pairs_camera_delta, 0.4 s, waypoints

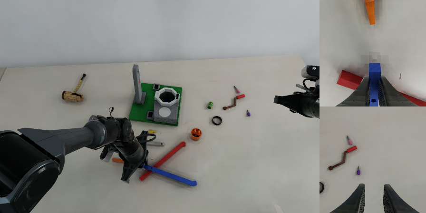R 387 -16 606, 10 -13 99, 99 15 -8, 23. L -55 190 696, 25 61 76, 34 -78 52, 11. Camera 714, 0 -56 -83

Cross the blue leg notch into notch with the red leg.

R: position x=+0 y=-1 z=+1 rotation rx=-0.2 ry=-0.2 rz=-0.1 grip=+1 | L: position x=+0 y=+8 z=+11 rotation rx=-0.8 ry=-0.5 rz=-0.7 grip=-11
